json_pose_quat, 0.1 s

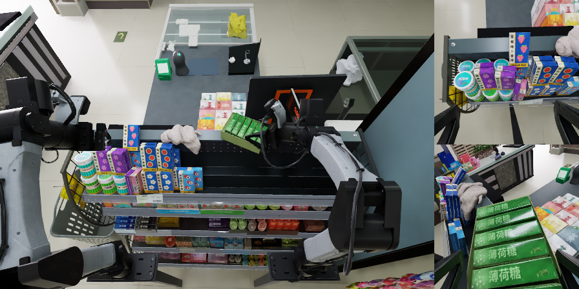R 382 -146 200, 40 81 -42, 82 -53 -24, 98. L 277 323 312, 51 -1 -86, -2 -100 0, 98. Camera -80 -27 825, 54 1 -84, -1 -100 -2
{"right": {"position": [0.382, -0.146, 0.200], "rotation": [0.343, -0.768, -0.345, -0.417], "gripper": 0.098}, "left": {"position": [0.277, 0.323, 0.312], "rotation": [0.004, 0.965, -0.009, 0.262], "gripper": 0.098}}

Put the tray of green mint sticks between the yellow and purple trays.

{"right": {"position": [0.379, -0.141, 0.194], "rotation": [0.326, -0.762, -0.361, -0.428]}}
